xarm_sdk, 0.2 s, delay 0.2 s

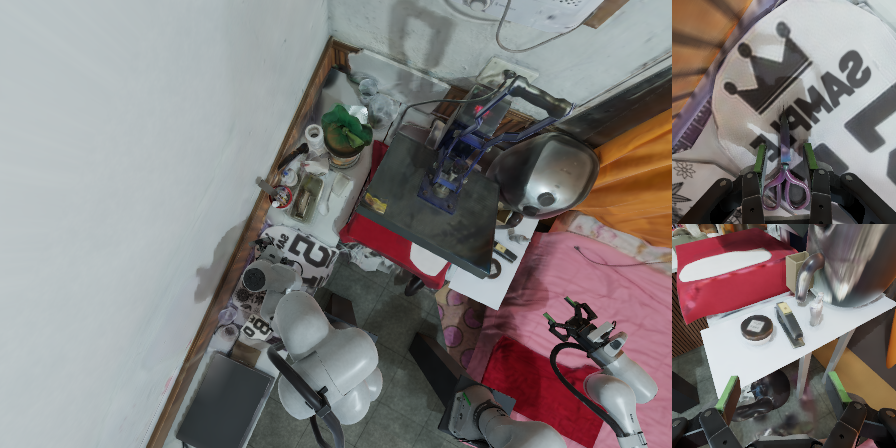R 477 -329 139, 43 78 -47, 87 -48 -1, 91. L 178 667 12, 5 4 -100, 69 -73 1, 43. Camera 377 489 1319, 3 2 -100, 41 -91 0
right.set_servo_cartesian([476.7, -329.1, 139.0, -179.3, -62.3, 60.5])
right.set_gripper_position(850)
left.set_servo_cartesian([178.2, 667.2, 12.2, 179.5, -3.5, 43.5])
left.set_gripper_position(400)

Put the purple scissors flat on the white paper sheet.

right.set_servo_cartesian([477.0, -329.2, 139.1, -179.2, -62.3, 60.3])
left.set_servo_cartesian([178.2, 665.5, 15.7, 179.6, -3.0, 43.4])
left.set_gripper_position(362)
